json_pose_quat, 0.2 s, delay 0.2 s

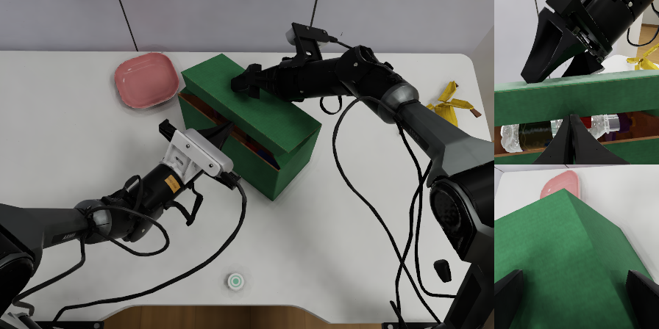R 438 -21 176, 32 68 -66, 30 -73 -61, 85. L 349 28 182, 75 -64 -19, -65 -76 0, 0. Camera -5 2 856, 39 -1 -92, 0 -100 1
{"right": {"position": [0.438, -0.021, 0.176], "rotation": [0.356, -0.907, -0.082, -0.209], "gripper": 0.085}, "left": {"position": [0.349, 0.028, 0.182], "rotation": [0.219, 0.724, -0.266, 0.598], "gripper": 0.000}}

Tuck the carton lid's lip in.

{"right": {"position": [0.436, -0.027, 0.150], "rotation": [0.346, -0.916, -0.077, -0.185]}, "left": {"position": [0.351, 0.028, 0.180], "rotation": [0.220, 0.718, -0.265, 0.604]}}
